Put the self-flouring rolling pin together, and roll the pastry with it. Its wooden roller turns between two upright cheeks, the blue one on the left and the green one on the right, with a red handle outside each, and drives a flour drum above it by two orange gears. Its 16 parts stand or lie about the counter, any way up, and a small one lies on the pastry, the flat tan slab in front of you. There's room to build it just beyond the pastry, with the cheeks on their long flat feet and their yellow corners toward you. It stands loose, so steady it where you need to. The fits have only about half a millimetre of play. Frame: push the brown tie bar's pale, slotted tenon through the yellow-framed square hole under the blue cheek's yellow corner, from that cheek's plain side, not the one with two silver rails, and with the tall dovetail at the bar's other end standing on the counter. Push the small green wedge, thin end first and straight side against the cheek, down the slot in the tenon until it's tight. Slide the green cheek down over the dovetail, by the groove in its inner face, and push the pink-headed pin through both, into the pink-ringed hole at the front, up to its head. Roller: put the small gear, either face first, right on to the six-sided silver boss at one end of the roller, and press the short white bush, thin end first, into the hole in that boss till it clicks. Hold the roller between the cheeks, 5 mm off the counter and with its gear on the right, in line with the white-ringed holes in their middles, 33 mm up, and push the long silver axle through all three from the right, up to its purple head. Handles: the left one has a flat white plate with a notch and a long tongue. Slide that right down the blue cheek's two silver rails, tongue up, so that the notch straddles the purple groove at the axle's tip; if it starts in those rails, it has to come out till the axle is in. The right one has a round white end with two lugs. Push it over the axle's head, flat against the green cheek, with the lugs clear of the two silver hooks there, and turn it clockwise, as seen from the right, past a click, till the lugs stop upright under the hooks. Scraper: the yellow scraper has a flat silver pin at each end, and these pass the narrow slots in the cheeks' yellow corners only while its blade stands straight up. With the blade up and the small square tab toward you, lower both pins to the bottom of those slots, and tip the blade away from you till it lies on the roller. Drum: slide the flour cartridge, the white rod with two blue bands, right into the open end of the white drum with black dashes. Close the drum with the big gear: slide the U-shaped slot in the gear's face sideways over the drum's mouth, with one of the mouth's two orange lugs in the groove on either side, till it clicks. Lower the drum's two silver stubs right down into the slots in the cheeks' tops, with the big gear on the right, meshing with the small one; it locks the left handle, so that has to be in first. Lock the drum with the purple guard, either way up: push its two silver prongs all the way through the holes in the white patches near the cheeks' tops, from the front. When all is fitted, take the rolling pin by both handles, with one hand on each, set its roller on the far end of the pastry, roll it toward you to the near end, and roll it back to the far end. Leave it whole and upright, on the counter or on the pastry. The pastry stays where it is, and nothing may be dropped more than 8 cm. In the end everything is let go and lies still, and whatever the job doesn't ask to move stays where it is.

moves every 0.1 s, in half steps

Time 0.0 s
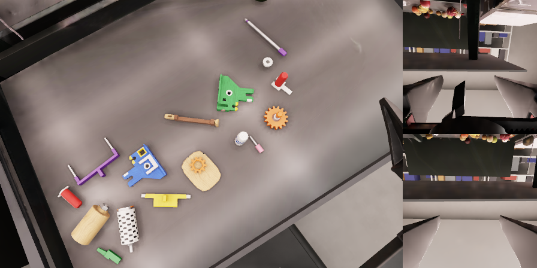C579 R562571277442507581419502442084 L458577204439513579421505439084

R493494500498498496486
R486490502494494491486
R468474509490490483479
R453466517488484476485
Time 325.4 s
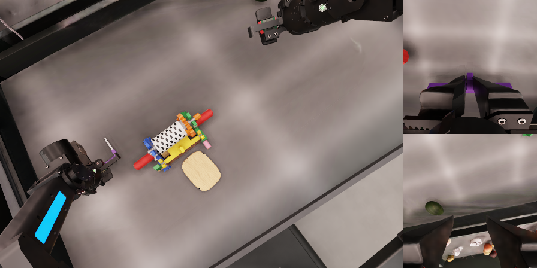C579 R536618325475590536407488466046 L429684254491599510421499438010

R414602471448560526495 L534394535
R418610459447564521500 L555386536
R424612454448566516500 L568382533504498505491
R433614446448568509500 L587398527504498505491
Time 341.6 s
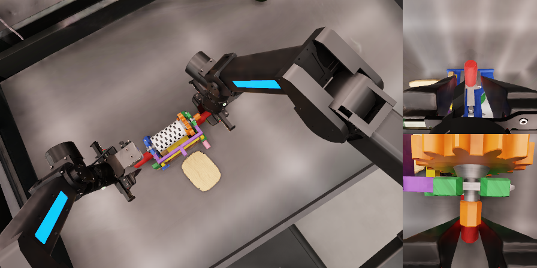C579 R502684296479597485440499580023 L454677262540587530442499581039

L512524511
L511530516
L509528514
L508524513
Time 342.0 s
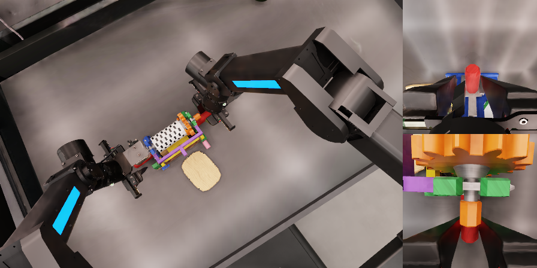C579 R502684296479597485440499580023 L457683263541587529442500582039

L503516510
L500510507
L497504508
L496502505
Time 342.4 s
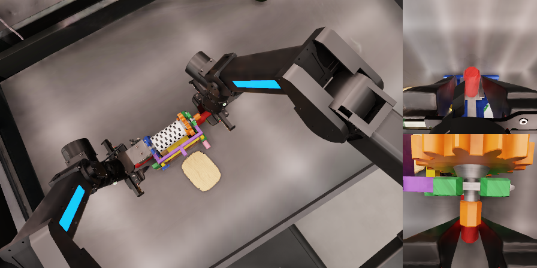C579 R502684296479597485440499580023 L458685264541586529442500582039

L498500503
L496500502
L496502502
L498500503
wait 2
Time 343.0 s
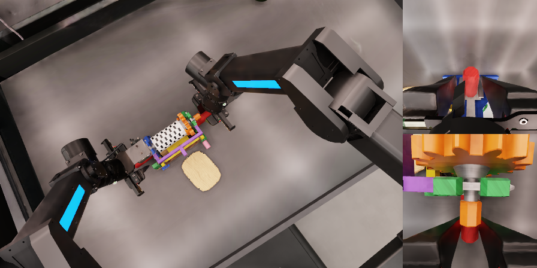C579 R502684296479597485440499580023 L457685265541586529442500581039

hold
L498500499498500499461
L498502499498500499461
L498500499500500500477
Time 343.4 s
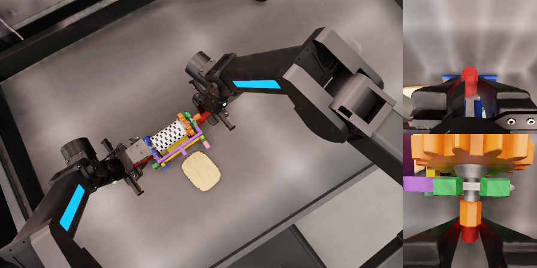C579 R502684296479597485440499580023 L457685265541586529442500581022

L500502500500498500478
L498502499500500500478
L500500497499500502478
hold
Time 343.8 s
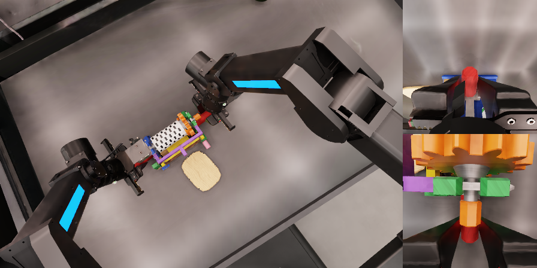C579 R502684296479597485440499580023 L457685265541586530442499581022

hold
hold
hold
R500500500500500500532
R500500500500500500532
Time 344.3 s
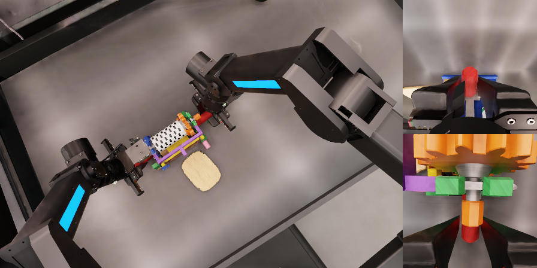C579 R502684295480597484440501580038 L457685265541586530441499581022

R499500502502500501525
R492498507502500504506
R491496508
R492496507
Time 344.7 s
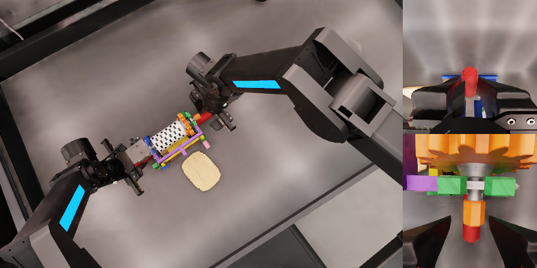C579 R502684295479597485440500580053 L457685265540586530441499581022

R498500503
R501492506
R505484506
R510464510
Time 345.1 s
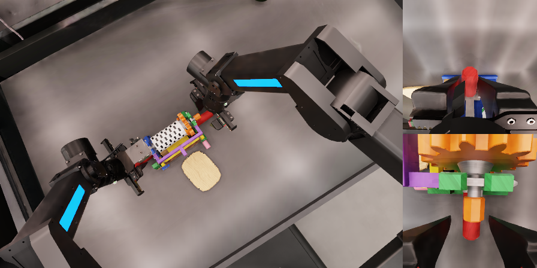C579 R503683296479597484440500580053 L457685265540586530441499581022

R512448514
R518448516504500501487
R527454515507500498487
R525478493518502496480
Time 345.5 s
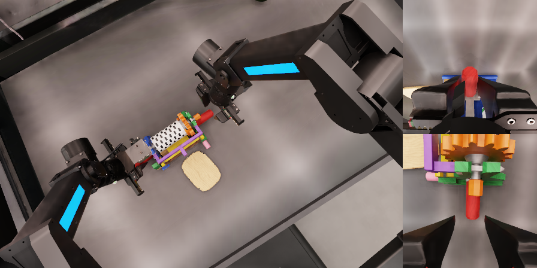C579 R507673297480597487441498580038 L457685265540586530441499581022

R519496474526502495485
R514506448540506497479
R509506430549508501485
R509492434551512508480
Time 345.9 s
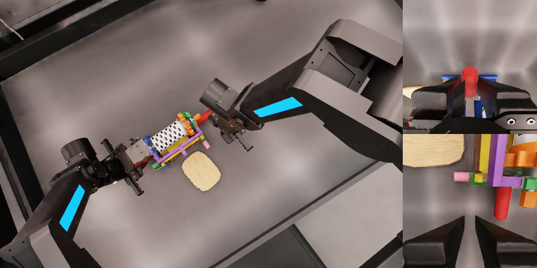C579 R513675283484598509441483579009 L457685265540586530441499581022

R510480443549514514486
R494484461538514516500
R476496465528510516500
R461518471514508511500
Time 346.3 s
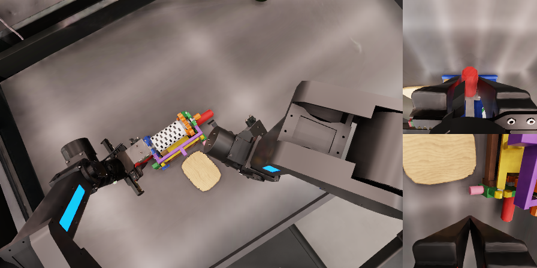C579 R513674274478593530446463575000 L457685265540586530441499581022

R462540474506506505500
R471546489
R484544495
R495532504
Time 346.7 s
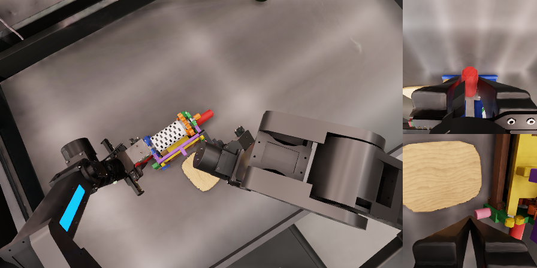C579 R506683270476592532448460575000 L457685265540586530441499581022

R501522506
R504512505
R505504504
R502500504
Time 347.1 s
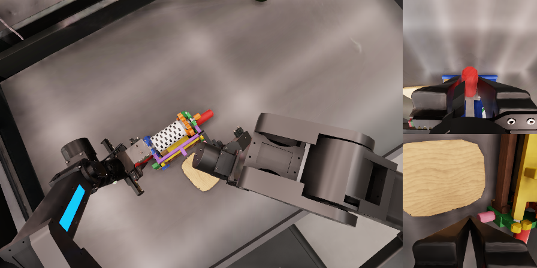C579 R506685270477592532448460576000 L457685265540587530441499581022

R502500504
R502500504
R505500504
R503500502
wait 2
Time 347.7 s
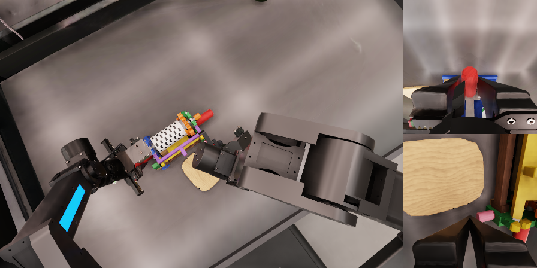C579 R506685271477592533448460576000 L457685265540587530441499581022

hold
R498500503
R497500508498498499500
R494500511
R493502510
R493502502
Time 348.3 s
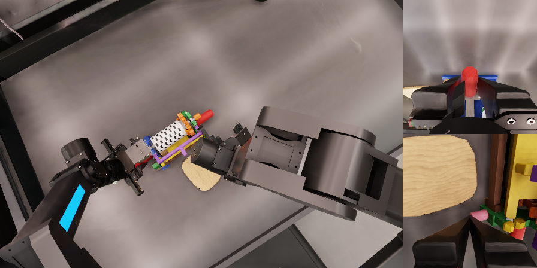C579 R505685273477592533449460576000 L457685265540587530441499581022

R496502499
R496500499
hold
hold
hold
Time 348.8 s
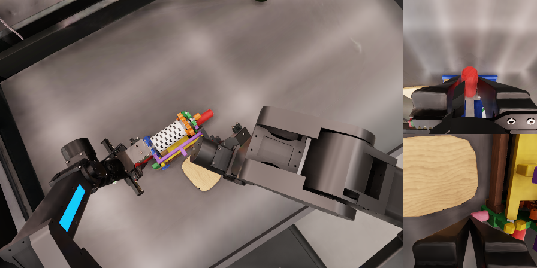C579 R505685273478592532448461576000 L457685265540587530441499581022

hold
hold
R496500502
R498500503
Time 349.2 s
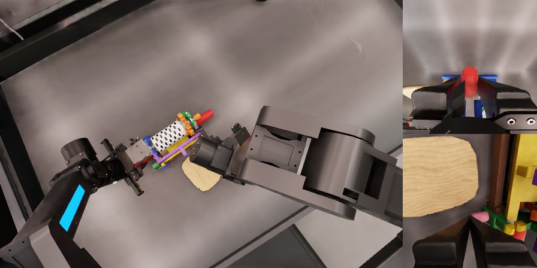C579 R505686273478592532448461576000 L457685265540587530441499581022

R496500505
R495498506
R496498505
R496498505
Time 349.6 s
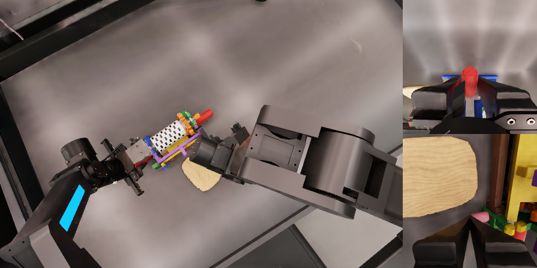C579 R505686273478592531448461576000 L457685265540587530441499581022

R496498505
R498498503
R498498503
R498498503
R498498503
R499498504
R499498504
hold
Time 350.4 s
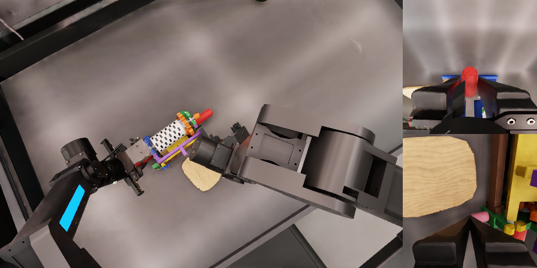C579 R504686273477592532448461576000 L457685265540587530441499581022

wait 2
R502500497
R503500492503502500500
R509490484
R514482478
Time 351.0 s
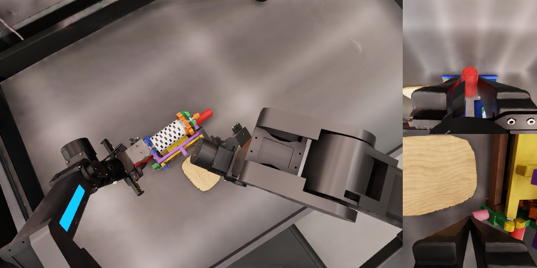C579 R505684273477591534448459575000 L457685265540587530441499581023

R520468483496500499514
R526458492496500499510
R537454507496498499516
R544454518494498498509
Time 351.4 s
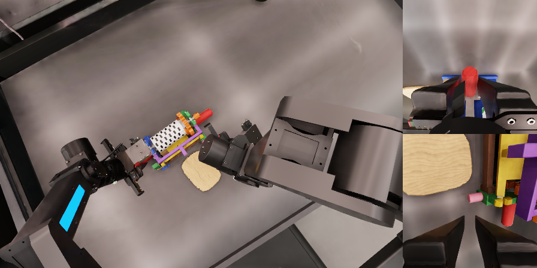C579 R511676274477591535450458576017 L457685265540587530441499581023

R531474533485496494515
R509490539476492492511
R490506544461490489515
R476512549450488488511
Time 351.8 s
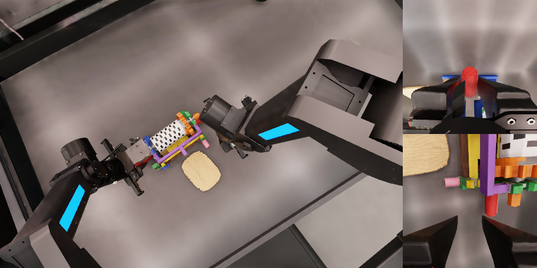C579 R508672288478595522448469580037 L457685265540587530441499581023

R481506546444488491506
R497500535440490493500
R503506512449492495500
R505514496458494496500
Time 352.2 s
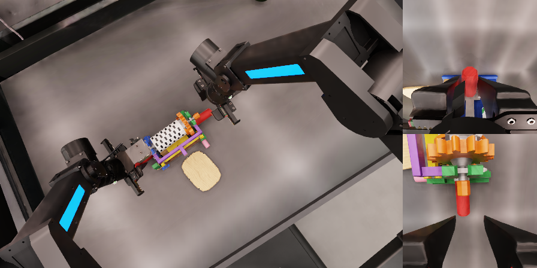C579 R504671301477597495445491583040 L457685265540587530441499581023

R503526475471496496500
R499528464480498497500
R500520470488500499500
R501508476491500498500
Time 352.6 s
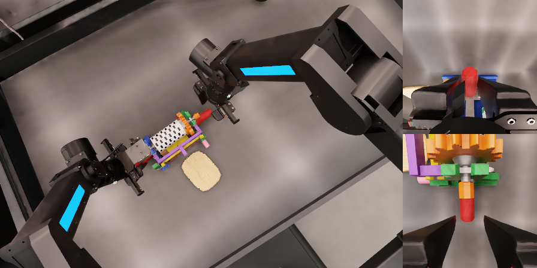C579 R504675299478597488443497582040 L457685265540587530441499581023

R501504481492500497500
R503504480492500497500
R503504480491500498500
R504504478491500498500
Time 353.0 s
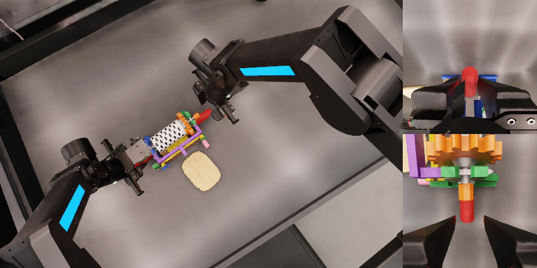C579 R503675299478597488443498582040 L457685265540587530441499581023

R503504482494500498500
R503504490
R502502494
hold
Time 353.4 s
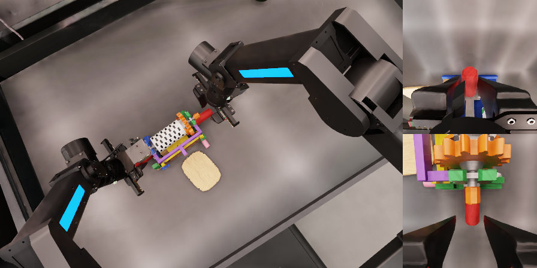C579 R504675297479597485443500582040 L457685265540587530441499581023

hold
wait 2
R497506500
R495512504502498501500
R490524503
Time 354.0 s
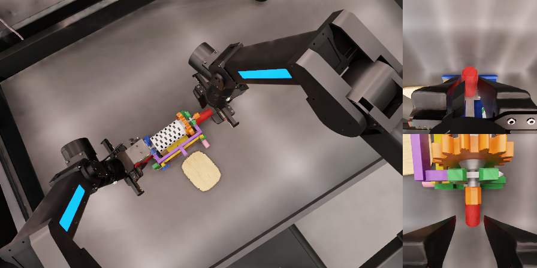C579 R504677297479597485443500582040 L457685265540587530441499581023

R487530500
R490528497
R490524497
R492516501
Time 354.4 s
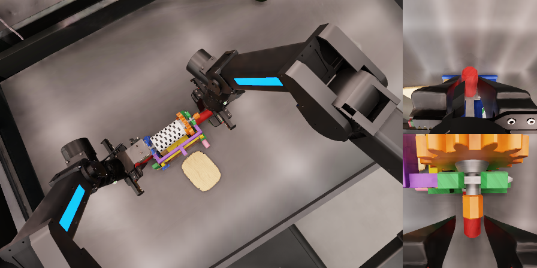C579 R502683296479597485443501582040 L457685265540587530441499581023

R493510502
R495504504
R495500504
R496500502
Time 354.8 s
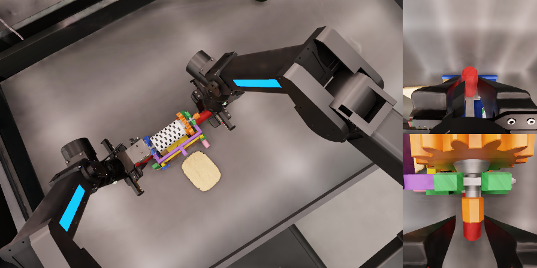C579 R502684296479597485443500582040 L457685265540587530441499581023

R496500502
R496500502
hold
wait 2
R499500502501500498461
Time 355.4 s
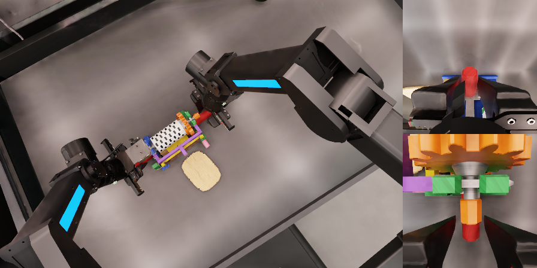C579 R502683296479597485443500582032 L457685265540587530441499581023

R500500500501500498461
R501500498500500500476
R501500498500500500478
R501500498500500500478
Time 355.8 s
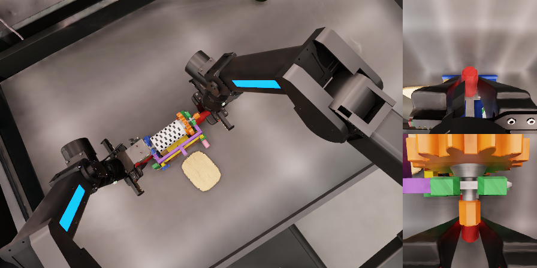C579 R501683297479597486443499582023 L457685265540587530441499581023

R501500498500500500478
hold
hold
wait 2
R501494498 L500494500
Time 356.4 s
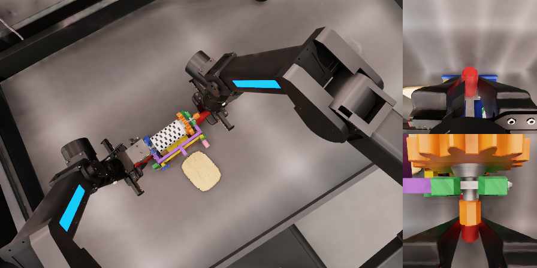C579 R501683296478597486443499582023 L457685265540587530441499581023

R501486498 L500486500
R506482495498498499490 L505484496
R508480496500496500490 L510480493501498498490
R513482492502494501490 L521484485504494498490
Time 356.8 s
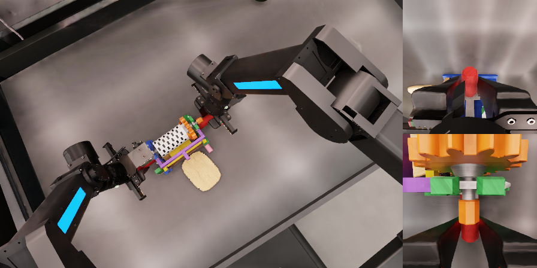C579 R504683292481597483441502581023 L460684261540587527441502581023

R517484490503492502490 L526486482506490499490
R520484490504490505490 L531486478507488500490
R521484488505490506490 L533486475507488500490
R520486490505492506490 L531486478509490502490
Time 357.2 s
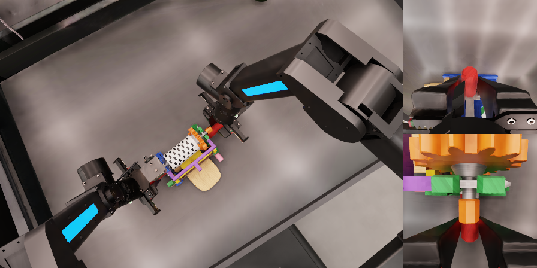C579 R510682286482597481436504577023 L468684251539588528437503577023

R515486493506492505490 L526486485509490502490
R509486502506494505490 L516488495509490502490
R504488505506496505490 L510488500507492500490
R495494514506498505490 L502494511507496500490
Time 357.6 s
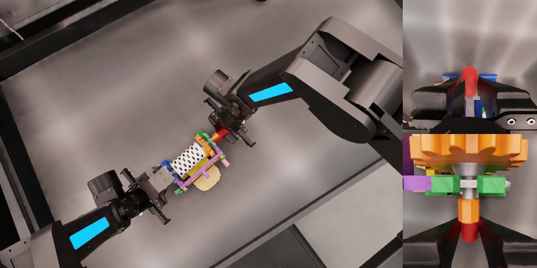C579 R514682282482597481434502575023 L472683247537588530434502575023

R491500518505498504490 L495500516507498500490
R491502518 L495502516507498500490
R495504514 L498504513506498499490
R497506510 L500506510
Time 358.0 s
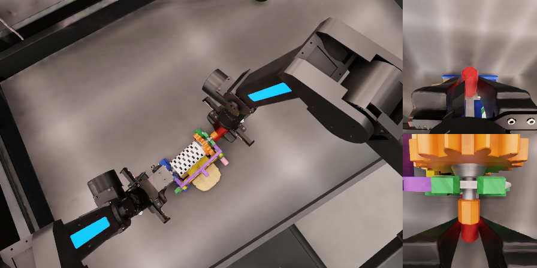C579 R513683284481597482433501575023 L472684248537587532433501575023

R497508510 L500508510
R500506507 L502508507
R502506507 L504506505
R504506505 L505506504
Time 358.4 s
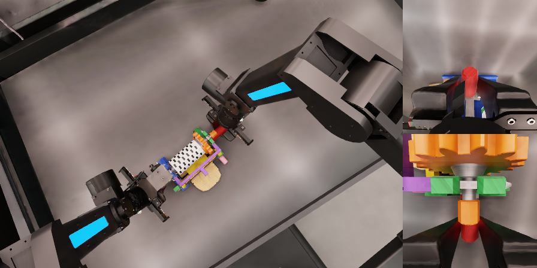C579 R512683284480596482434500575023 L471684249537587533433500574023

R504504505 L505506504
R504506505 L505506504
R504506505 L505506504
R505504504 L506506502
R505504504 L506506502
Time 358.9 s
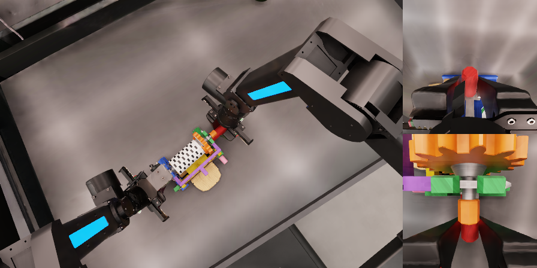C579 R512683285480596482433500575023 L471684249537587533433500574023

R505504504 L506506502
R505504504 L506506502
R505504504 L506506502
R505504504 L506506502
R505504504 L506506502
R507504500 L508506499
R511504496 L511506496
R518504489 L518506489
R524504481502502497490 L524506481
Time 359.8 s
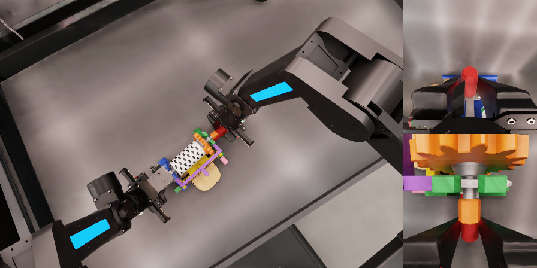C579 R513683284478596483433498575023 L472684248537586535433498574023

R533504469 L534506471
R539504464499502494490 L539506464
R542504459499502494490 L542506459
R545504456499502494490 L545506459
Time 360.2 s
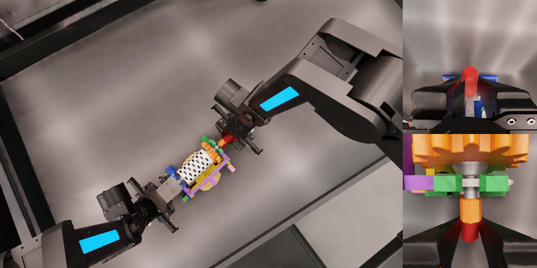C579 R518683277477596483434497575023 L478684241537586535433498574023

R548504456500502493490 L546506457
R545504456500500493490 L545506459
R544504458500500493490 L544506460
R541504461500502493490 L541506461
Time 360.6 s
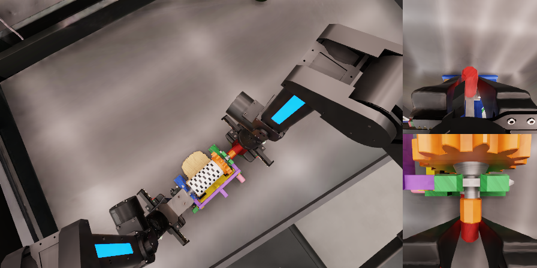C579 R524683271477596484434497575023 L483684235536586536433498574023

R539504464499502492490 L539506464
R535504469499500492490 L535506469
R528504479500500493490 L528504479
R525504483500500493490 L523504482
